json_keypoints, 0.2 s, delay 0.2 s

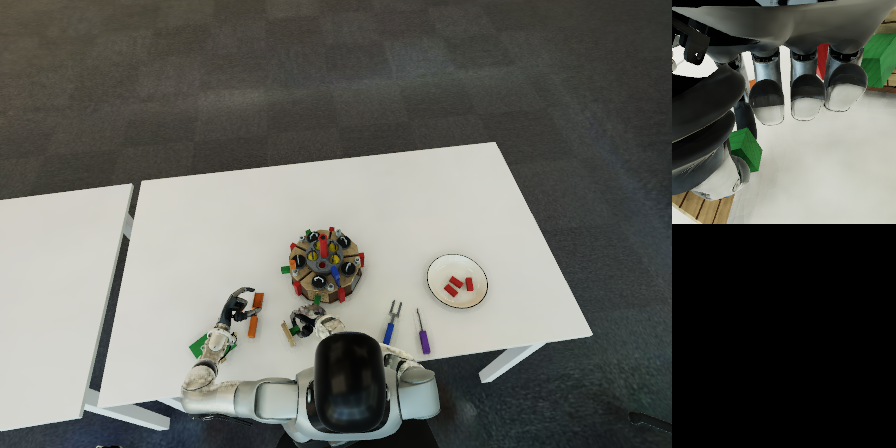R 230 135 41, -26 43 -87, -90 -44 5, 15, tips -10 -82 133, -12 -110 132, 2 -82 86, 16 -84 82, 28 -86 76. L 297 250 96, 39 -92 -8, 92 39 -4, 52, tips 13 65 139, 10 131 135, 17 82 84, 30 83 78, 44 87 71. Camera -136 10 1121, 56 0 -83, -2 -100 -2
{"right": {"points": [260.7, 83.3, 144.8, 245.4, 142.2, 39.9, 214.2, 127.0, 41.7], "thumb": [-10.5, -82.5, 133.1], "index": [-12.1, -110.5, 132.4], "middle": [1.6, -82.4, 85.8], "ring": [15.6, -84.0, 81.7], "little": [28.3, -86.4, 75.8]}, "left": {"points": [250.7, 360.6, 106.5, 330.1, 264.4, 94.8, 264.0, 236.4, 97.8], "thumb": [12.6, 64.7, 138.6], "index": [10.0, 130.5, 135.4], "middle": [17.0, 81.7, 84.4], "ring": [30.2, 83.3, 78.3], "little": [43.8, 86.8, 71.1]}}

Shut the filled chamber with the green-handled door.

{"right": {"points": [244.3, 12.5, 161.2, 239.1, 76.9, 59.6, 219.7, 72.0, 59.5], "index": [-12.0, -109.9, 132.2], "middle": [1.6, -82.4, 85.9], "ring": [15.6, -84.0, 81.6]}, "left": {"points": [250.6, 360.7, 106.7, 330.9, 264.8, 95.0, 263.0, 236.1, 98.1], "thumb": [12.7, 65.1, 138.5], "index": [10.1, 130.2, 135.4], "ring": [30.1, 83.3, 78.2]}}
